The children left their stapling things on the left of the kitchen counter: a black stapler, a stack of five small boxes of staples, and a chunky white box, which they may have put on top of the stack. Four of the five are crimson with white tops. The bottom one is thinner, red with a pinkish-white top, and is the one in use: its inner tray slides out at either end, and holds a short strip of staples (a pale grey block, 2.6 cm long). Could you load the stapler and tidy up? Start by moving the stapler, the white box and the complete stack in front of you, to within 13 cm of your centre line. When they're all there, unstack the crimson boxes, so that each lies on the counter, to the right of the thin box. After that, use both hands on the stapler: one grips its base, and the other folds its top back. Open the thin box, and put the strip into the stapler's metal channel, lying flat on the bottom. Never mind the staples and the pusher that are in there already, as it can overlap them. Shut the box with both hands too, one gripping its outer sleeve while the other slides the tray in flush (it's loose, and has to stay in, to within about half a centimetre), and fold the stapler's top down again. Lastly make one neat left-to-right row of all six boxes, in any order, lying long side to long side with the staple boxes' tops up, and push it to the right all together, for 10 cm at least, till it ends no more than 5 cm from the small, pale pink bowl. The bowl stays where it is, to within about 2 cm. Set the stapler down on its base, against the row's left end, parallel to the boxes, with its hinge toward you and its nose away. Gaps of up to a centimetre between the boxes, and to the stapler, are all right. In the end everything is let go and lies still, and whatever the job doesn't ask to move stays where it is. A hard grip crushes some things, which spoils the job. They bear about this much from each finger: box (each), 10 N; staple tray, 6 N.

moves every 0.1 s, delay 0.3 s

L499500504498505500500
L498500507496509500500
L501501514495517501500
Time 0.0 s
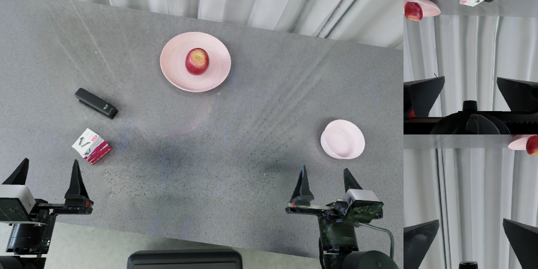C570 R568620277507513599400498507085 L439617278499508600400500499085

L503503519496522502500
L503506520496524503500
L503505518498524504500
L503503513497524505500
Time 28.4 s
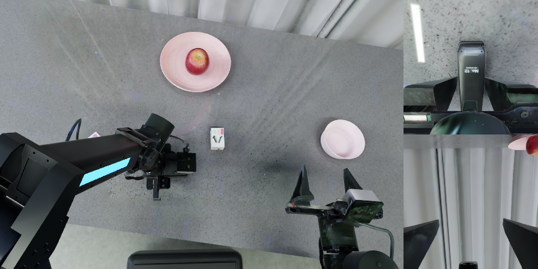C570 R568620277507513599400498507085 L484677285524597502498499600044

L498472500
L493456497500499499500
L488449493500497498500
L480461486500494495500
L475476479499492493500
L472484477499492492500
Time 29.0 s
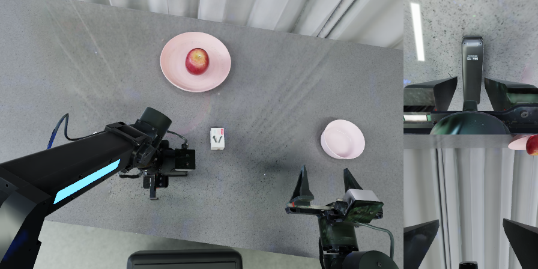C570 R568620277507513599400498507085 L483665284525597503496498600044

L483488487500495494500
L484488488501495494500
L479485484502494492500
L474482482503492491500
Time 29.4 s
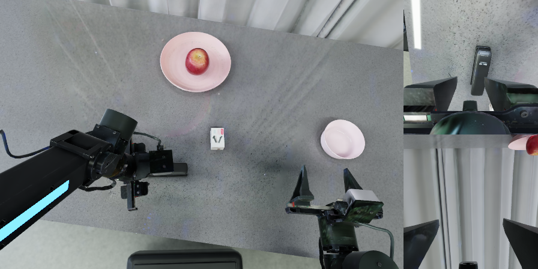C570 R568620277507513599400498507085 L473655278532595505485499599044

L484488488502496494500
L482492489502495493500
L473492489503492491500
L471491489503492491500
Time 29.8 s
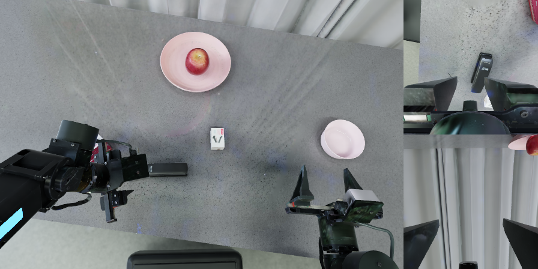C570 R568620277507513599400498507085 L465650273540591511476499597044

L472498495504492490500
L470505500505491489500
L476505503505493492500
L479508509507493491521
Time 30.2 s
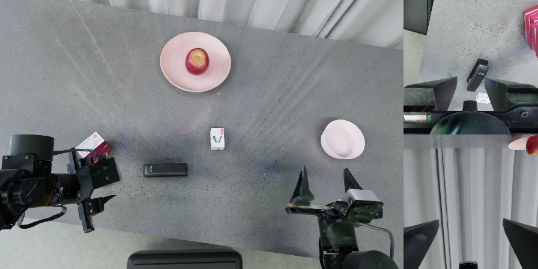C570 R568620277507513599400498507085 L454648270548586519464500593044

L476513513508490489521
L482510510507492493511
L485511514508493494500
L482516517508492492500
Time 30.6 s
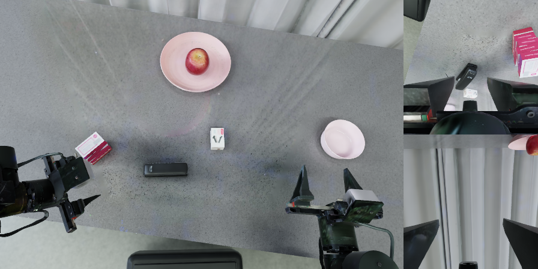C570 R568620277507513599400498507085 L444652271555578530451501587059

L480517517507492493500
L482516519508493494500
L483515521508493494500
L484514520507493495500
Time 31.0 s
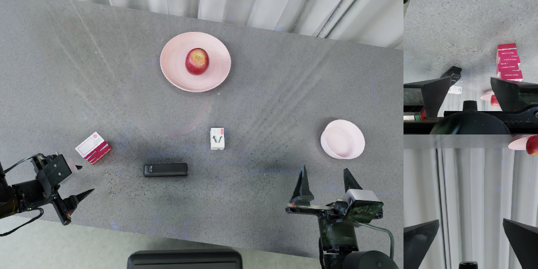C570 R568620277507513599400498507085 L437659276558570542441501581065

L487511517506494496500
L490507513504496497500
L492506510504497498500
L494505509503497498500
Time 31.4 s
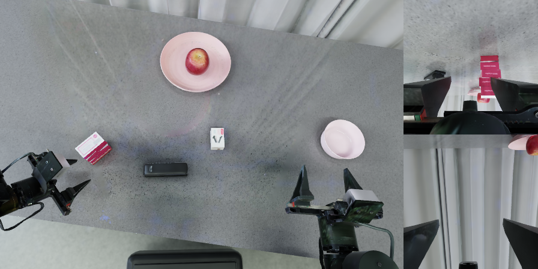C570 R568620277507513599400498507085 L432666282559562552434500575065

L495504507502497498500
L495503507502498498500
L495503506502498498500
L495504506502498498500
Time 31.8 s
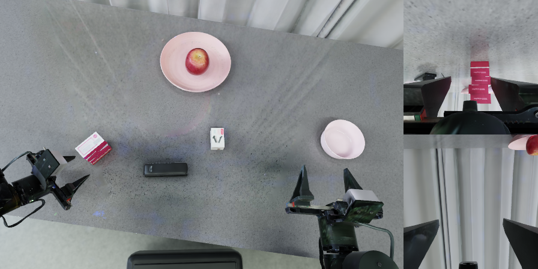C570 R568620277507513599400498507085 L430669286558559556431500572065

L496504506502498498500
L497502504
L498499503
L499499502
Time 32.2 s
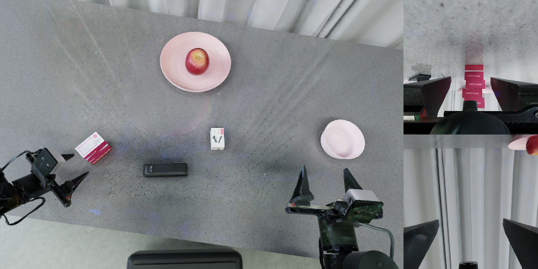C570 R568620277507513599400498507085 L428671288558557559429500570065

hold
hold
hold
hold
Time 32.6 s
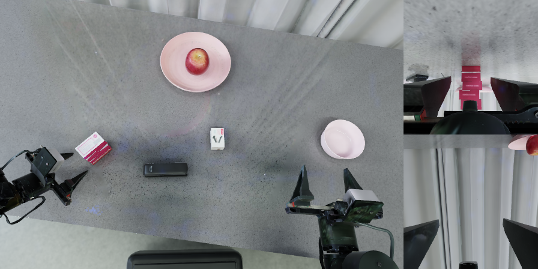C570 R568620277507513599400498507085 L427672288558556560428499570065

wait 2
L506505506
L512510513
L515511516501499500495
L512510514500498501495
L506507509499498502494
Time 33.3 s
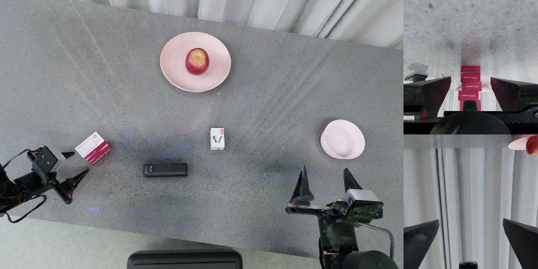C570 R568620277507513599400498507085 L429673290558555560429500570065

L504505508499498502494
L505505507499498501494
L504504506499499501495
L501503502499499501494
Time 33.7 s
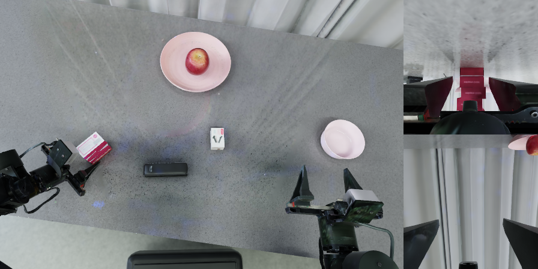C570 R568620277507513599400498507085 L434675295559554560429500570058

L499503501499499502494
L498503500499499502494
L498502500499499502494
L498502500499499502494
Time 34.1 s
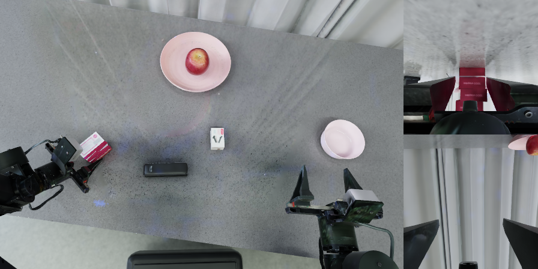C570 R568620277507513599400498507085 L436676296559554560428500570049

L498502500499499502494
L498501500500499501494
L499501500500500501494
hold
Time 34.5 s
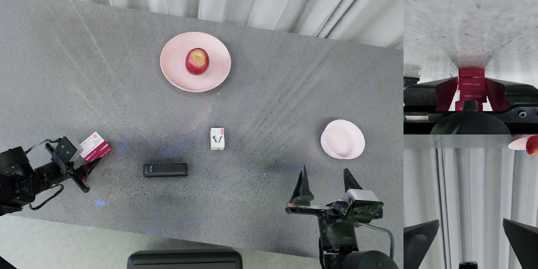C570 R568620277507513599400498507085 L436676296558555560428500569041

hold
hold
hold
L500494499
